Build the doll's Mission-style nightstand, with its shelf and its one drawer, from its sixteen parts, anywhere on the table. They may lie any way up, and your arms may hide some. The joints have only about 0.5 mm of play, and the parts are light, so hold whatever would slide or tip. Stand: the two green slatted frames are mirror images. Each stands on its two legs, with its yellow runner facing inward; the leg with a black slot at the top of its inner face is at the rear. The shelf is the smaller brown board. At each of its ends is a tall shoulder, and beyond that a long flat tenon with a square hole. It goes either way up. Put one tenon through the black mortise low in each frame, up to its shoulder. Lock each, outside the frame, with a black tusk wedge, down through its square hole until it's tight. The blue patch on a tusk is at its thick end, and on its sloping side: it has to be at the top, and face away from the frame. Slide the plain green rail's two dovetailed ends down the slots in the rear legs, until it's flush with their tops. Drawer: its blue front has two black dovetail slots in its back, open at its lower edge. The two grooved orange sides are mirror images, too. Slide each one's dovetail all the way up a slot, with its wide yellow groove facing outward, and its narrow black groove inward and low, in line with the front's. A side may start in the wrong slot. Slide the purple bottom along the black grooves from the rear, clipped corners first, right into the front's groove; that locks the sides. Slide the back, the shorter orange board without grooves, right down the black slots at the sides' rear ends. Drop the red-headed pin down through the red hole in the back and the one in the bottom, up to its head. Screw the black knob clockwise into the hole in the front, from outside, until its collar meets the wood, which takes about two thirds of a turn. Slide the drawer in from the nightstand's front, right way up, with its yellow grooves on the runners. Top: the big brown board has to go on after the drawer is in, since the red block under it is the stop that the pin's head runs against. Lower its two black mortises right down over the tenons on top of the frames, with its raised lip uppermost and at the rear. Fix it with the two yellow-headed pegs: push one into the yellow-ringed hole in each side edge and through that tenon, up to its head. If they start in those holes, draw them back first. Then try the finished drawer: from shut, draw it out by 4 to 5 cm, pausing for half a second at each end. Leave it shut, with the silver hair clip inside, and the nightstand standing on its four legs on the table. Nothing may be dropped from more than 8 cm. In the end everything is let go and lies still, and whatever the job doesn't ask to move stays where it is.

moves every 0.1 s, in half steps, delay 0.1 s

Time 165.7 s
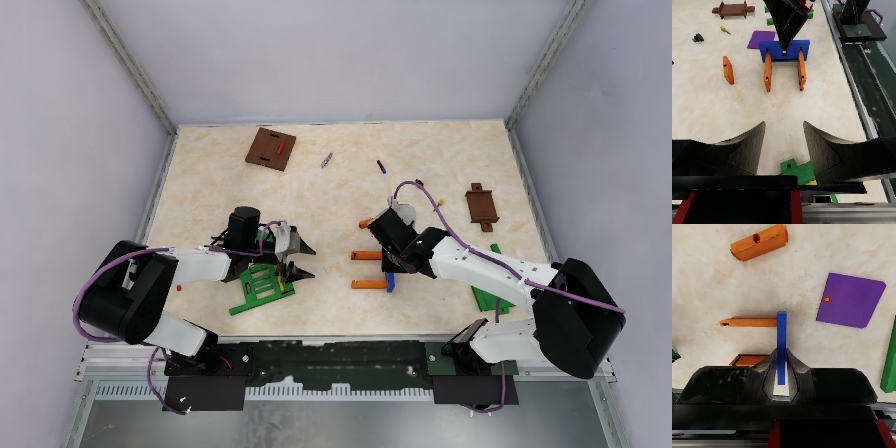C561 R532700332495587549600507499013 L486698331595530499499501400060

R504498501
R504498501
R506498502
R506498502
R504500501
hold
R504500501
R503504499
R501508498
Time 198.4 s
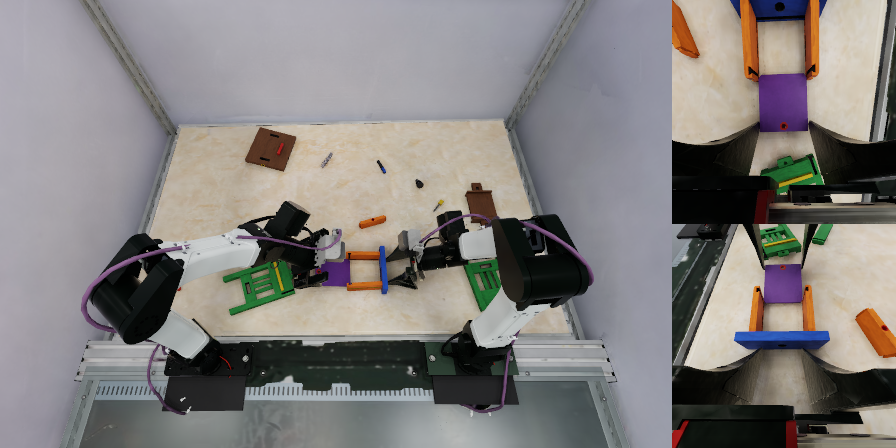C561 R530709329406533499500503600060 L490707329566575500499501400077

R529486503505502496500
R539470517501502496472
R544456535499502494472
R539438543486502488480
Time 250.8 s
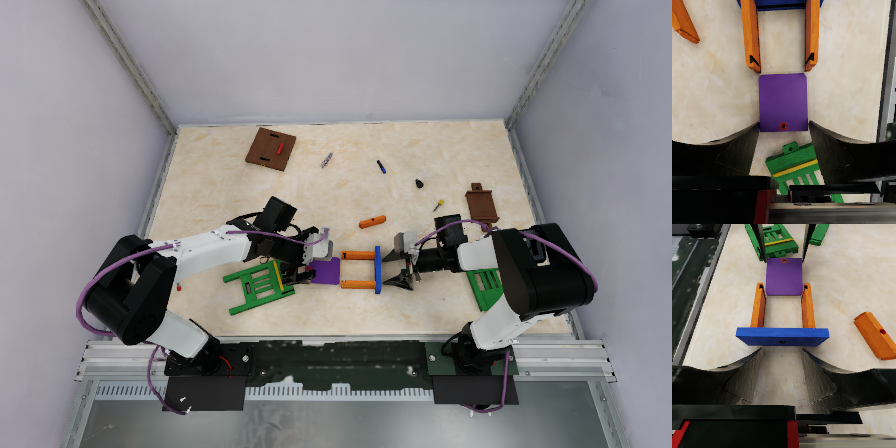C561 R528709329406535503504501600059 L483707331565576499495502400077

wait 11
L498502499
L497502498
hold
hold
L497502498
L497504498
L497504498
L497504498
L497504498
L497504498
L497504498
hold
hold
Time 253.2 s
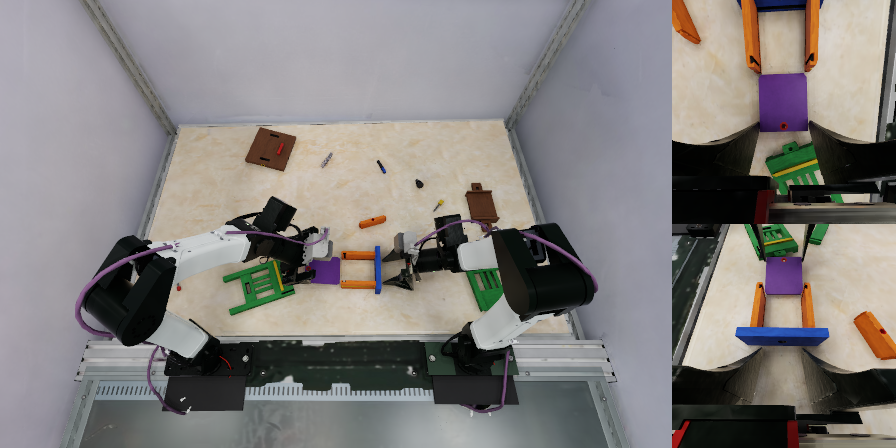C561 R528709329406535503504501600059 L483707331565576499495502400077

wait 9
R496500499
R493500500
R490500501
R487500501
R485500497
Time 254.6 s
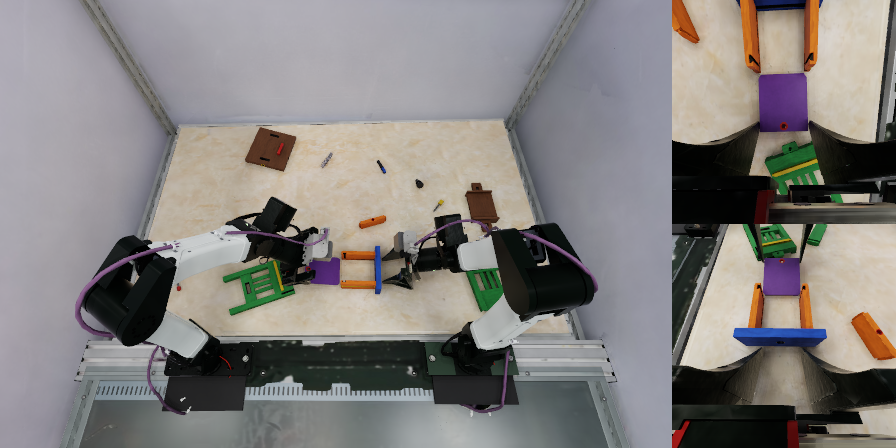C561 R528709330406535504504500600059 L483707331565576499495502400077

R483502496
R483504493
R483504493
R482506491
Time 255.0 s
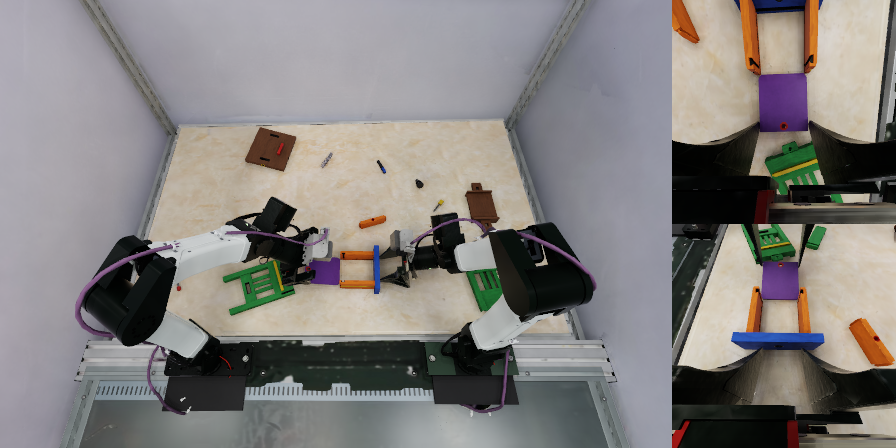C561 R525708331406535504504499600059 L483707331565576499495502400077

R483508489
R487510487
R493510486
R494510484
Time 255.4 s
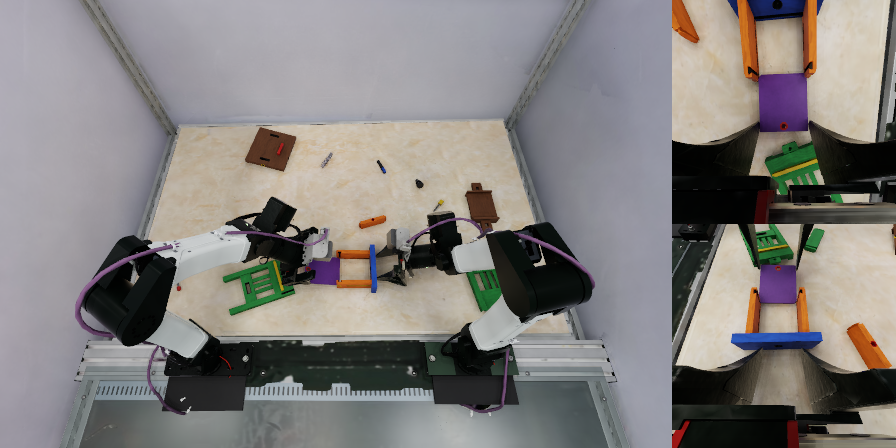C561 R524708332406535505505498600059 L483707331565576499495502400077

R495510482
R493510481
R493510481
R495510482
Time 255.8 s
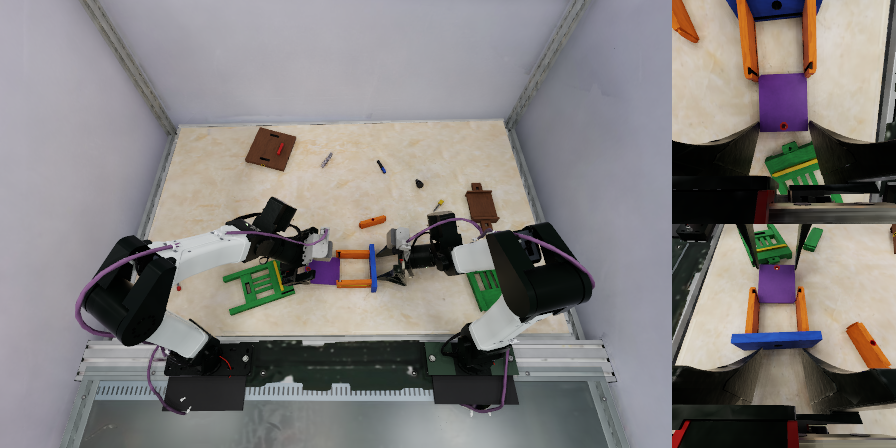C561 R524708332406535506506498600059 L483707331565576499495502400077

R495508482494498501500
R496508485494498501500
R497506486494498501500
R498504489494498501500
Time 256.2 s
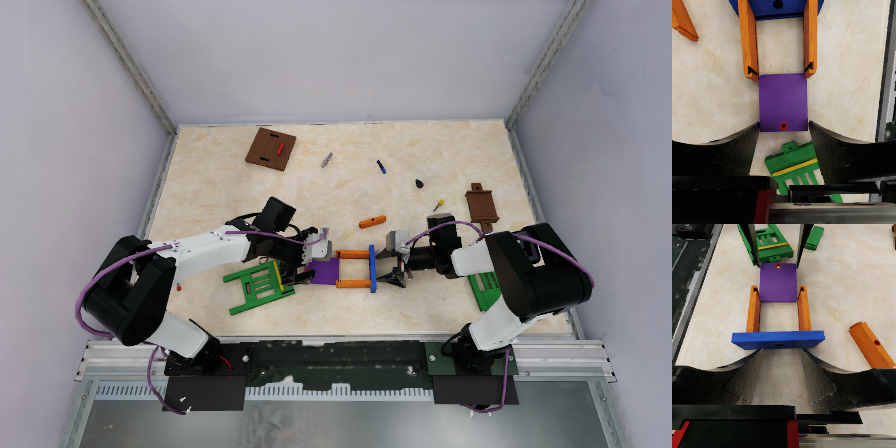C561 R523708331407535506506498600059 L482707331565576498496502400077

R498502492
R498502492
R499502494
R499502494
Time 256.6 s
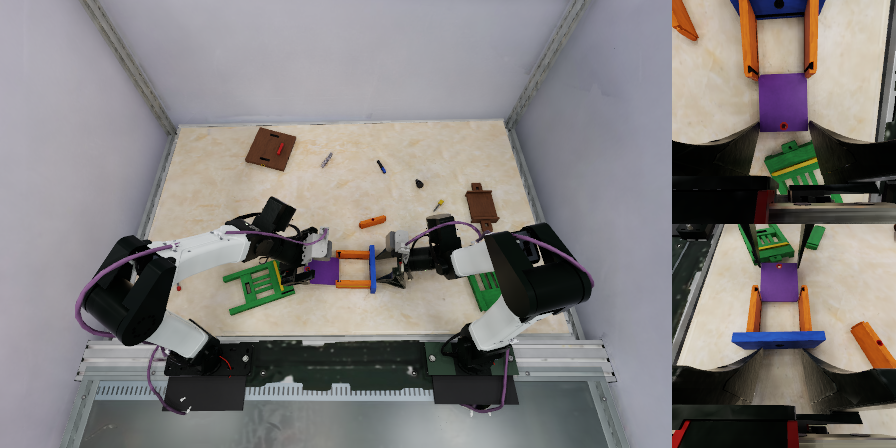C561 R523709331407535506506499600059 L482707331565576498496502400077

R499502494
R499500494
R499498497
R499498497
